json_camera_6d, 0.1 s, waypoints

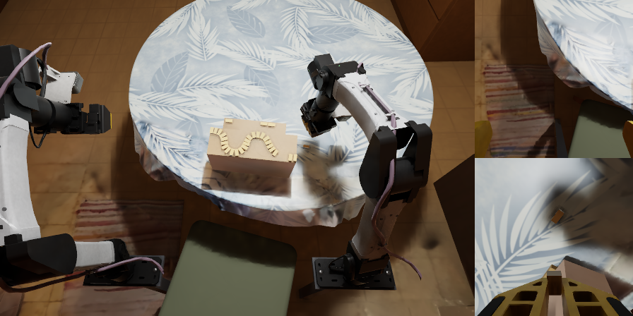R 219 -85 863, -5 41 91, 37 85 -36, 8. L -357 -82 669, 5 1 100, 100 -2 -5, 93. Camera 841, -2 -49 -87
{"right": {"position": [0.219, -0.085, 0.863], "rotation": [0.926, -0.325, 0.193, 0.375, 0.854, -0.360], "gripper": 0.008}, "left": {"position": [-0.357, -0.082, 0.669], "rotation": [-0.020, -1.000, 0.012, 0.998, -0.020, -0.052], "gripper": 0.093}}

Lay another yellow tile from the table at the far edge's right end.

{"right": {"position": [0.199, -0.111, 0.833], "rotation": [0.688, -0.675, 0.265, 0.725, 0.651, -0.224], "gripper": 0.003}, "left": {"position": [-0.356, -0.082, 0.669], "rotation": [-0.015, -1.000, 0.018, 0.999, -0.016, -0.052], "gripper": 0.094}}
